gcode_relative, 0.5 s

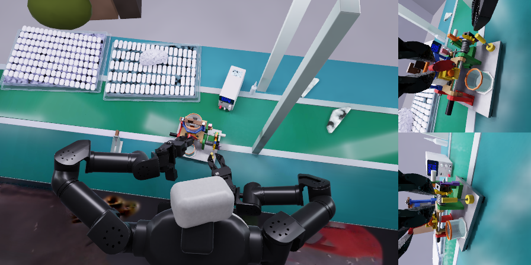R 374 -56 140, 80 30 -53, -33 94 3, 20. L 443 70 200, 61 -35 -71, 18 93 -31, 19. Camera 49 -5 1389, 34 2 -94, 5 -100 0

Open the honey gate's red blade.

T1 G91 G1 X0.0 Y0.0 Z0.0 A0.0 B0.0 C0.0 S20.7
T2 G91 G1 X-7.7 Y-0.3 Z10.1 A2.0 B-0.6 C-0.3 S50.1
